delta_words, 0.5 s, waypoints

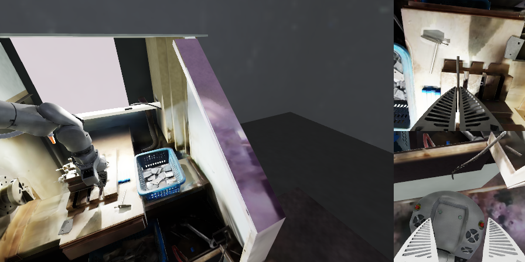R 88 854 149, -6 98 20, 96 0 27, 119. L -434 568 504, -12 97 21, -87 0 -49, 4. Base. Camera 647, 0 50 87, 100 1 0

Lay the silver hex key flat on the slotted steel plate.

R down 1 tipaway 0 L left 2 down 6 away 26 cw 2 close 4 B500500500
